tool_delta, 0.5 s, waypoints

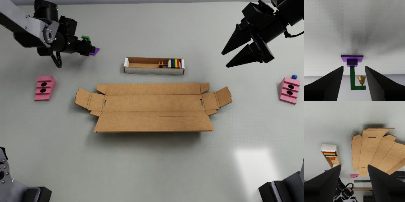R 207 343 425, -62 79 0, 0 0 -100, 50. L -245 439 599, 24 67 70, -95 1 32, 40. Camera 471, 0 78 62, 100 0 0

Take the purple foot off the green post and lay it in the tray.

R500500500500500500499 L498497522500500501501
